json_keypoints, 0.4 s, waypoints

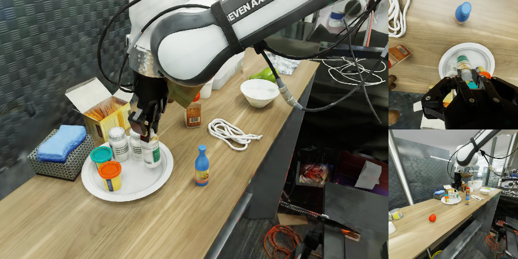R 644 27 120, 15 1 -99, -1 100 1, 27. Camera 357 454 531, 30 -72 -62, -92 -39 0
{"arm": {"points": [625.6, 26.0, 238.6, 644.3, 3.4, 119.9, 643.8, 50.5, 120.2]}}

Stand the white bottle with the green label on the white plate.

{"arm": {"points": [629.7, 20.9, 220.9, 650.6, 11.4, 102.7, 650.1, 31.7, 102.7]}}
